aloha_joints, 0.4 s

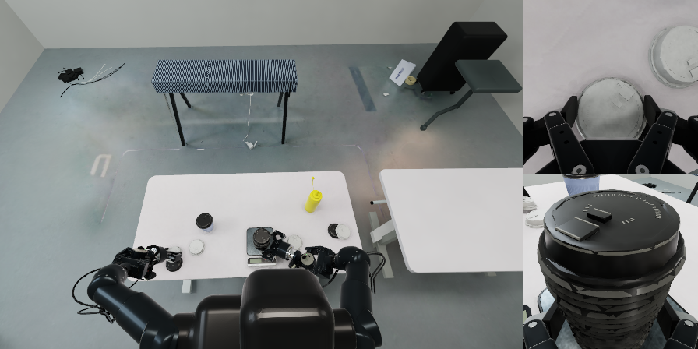R joints 53 -12 -29 70 71 32 11, 349 -12 65, 46 78 -44, 86 -50 0, 83. L joints -50 49 25 -59 -97 5 21, 311 434 22, 30 -22 -93, -33 -94 11, 76. Camera 56 4 1252, 49 -1 -87, -2 -100 1
[-0.874, 0.863, 0.431, -1.037, -1.687, 0.091, 0.360, 0.86, 0.925, -0.217, -0.512, 1.216, 1.247, 0.551, 0.196, 0.96]

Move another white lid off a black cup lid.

[-0.897, 0.912, 0.417, -1.106, -1.672, 0.034, 0.307, 0.79, 0.925, -0.217, -0.512, 1.216, 1.247, 0.551, 0.196, 0.89]
